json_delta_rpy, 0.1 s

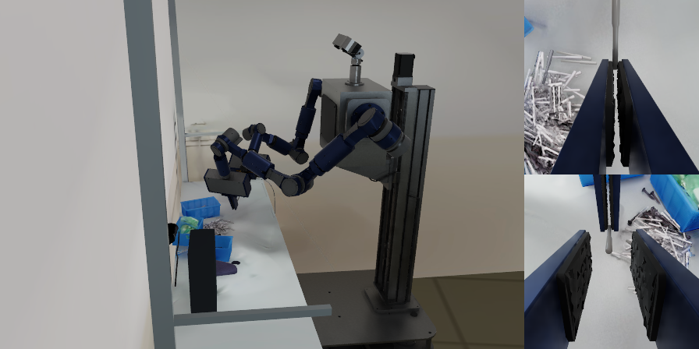R 417 -27 126, 33 70 -63, 90 -43 -1, 22. L 442 29 99, -20 -45 -87, -91 42 -1, 2. Camera 525 1775 858, -10 -93 -34, -99 11 0

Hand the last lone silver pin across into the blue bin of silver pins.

{"right": {"position": {"x": 0.6, "y": 2.8, "z": -2.8}, "rotation": {"roll": -0.2, "pitch": 0.1, "yaw": 0.3}}, "left": {"grip": 0.00}}
